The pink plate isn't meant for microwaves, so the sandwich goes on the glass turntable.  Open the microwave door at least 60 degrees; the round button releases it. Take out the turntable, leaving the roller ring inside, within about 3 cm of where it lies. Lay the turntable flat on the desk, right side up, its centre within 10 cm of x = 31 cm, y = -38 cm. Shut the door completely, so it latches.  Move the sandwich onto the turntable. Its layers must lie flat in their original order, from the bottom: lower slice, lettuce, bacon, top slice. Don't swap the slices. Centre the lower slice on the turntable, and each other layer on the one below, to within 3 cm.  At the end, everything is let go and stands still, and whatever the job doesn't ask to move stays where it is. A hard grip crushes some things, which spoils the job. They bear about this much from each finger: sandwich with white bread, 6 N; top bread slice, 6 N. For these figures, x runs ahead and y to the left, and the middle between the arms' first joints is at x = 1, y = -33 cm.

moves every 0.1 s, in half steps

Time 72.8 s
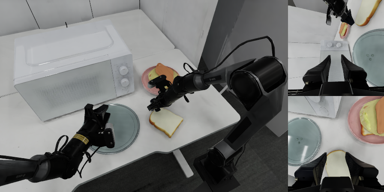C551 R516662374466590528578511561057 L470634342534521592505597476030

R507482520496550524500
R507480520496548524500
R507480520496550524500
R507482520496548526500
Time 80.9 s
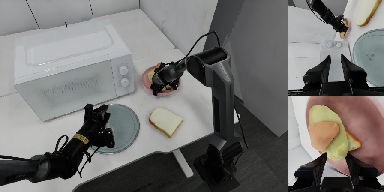C551 R519674418487575564475560424057 L470634342534521592505597476030

R504492502509502499500
R507490499514504497500
R507486494519506495500
R507480494524508495500
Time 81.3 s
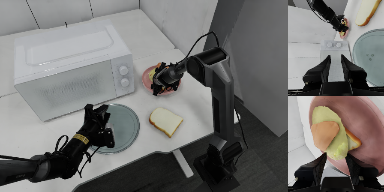C551 R520673418489571570474566429057 L470634342534521592505597476030

R505476493526508494500
R505472493529510492500
R504470495530514491500
R507470494531516489500
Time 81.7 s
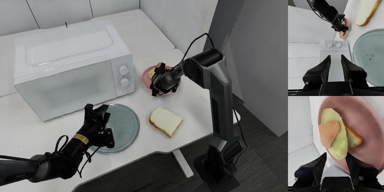C551 R520669418496560580473577441057 L470634342534521592505597476030

R507474492531518487500
R511478489529522486500
R513480490528524485500
R513480490526524485500
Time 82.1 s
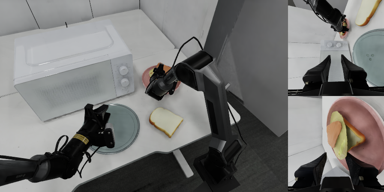C551 R520667418508546588474586457057 L470634342534521592505597476030

R512478492525524482500
R509476493522522483500
R507478494519520484500
R507484494513512488500
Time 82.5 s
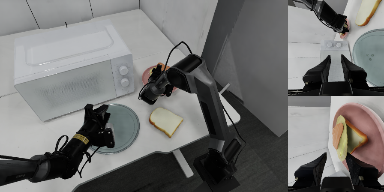C551 R521664417520536591477592469057 L470634342534521592505597476030

R506490496507508492500
R504492495504504495500
R502494494
R502494494
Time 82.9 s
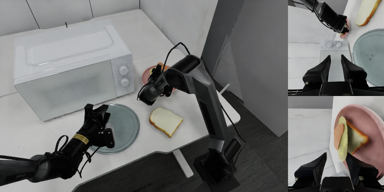C551 R521664417523533592478593472057 L470634342534521592505597476030

R502494496
R502496496
hold
hold
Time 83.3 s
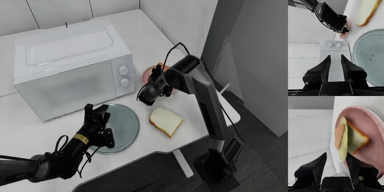C551 R521663417523532592479594473057 L470634342534521592505597476030

hold
hold
R498510495503500499460
R495516491503498497460
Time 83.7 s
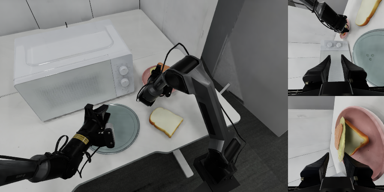C551 R521663417524532592479594473042 L470634342534521592505597476030

R494514493503500499460
R494512493502498501478
R495510496503498499495
R497506497
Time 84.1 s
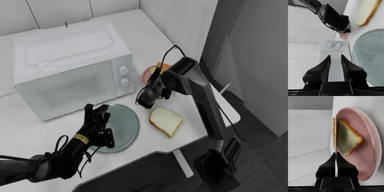C551 R521666415524531592480594474003 L470634342534521592505597476030

hold
hold
hold
hold
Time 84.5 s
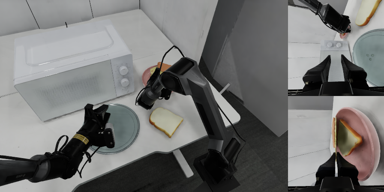C551 R521666415524530592481595474003 L470634342534521592505597476030

hold
R497494497
R499490493
R497484490
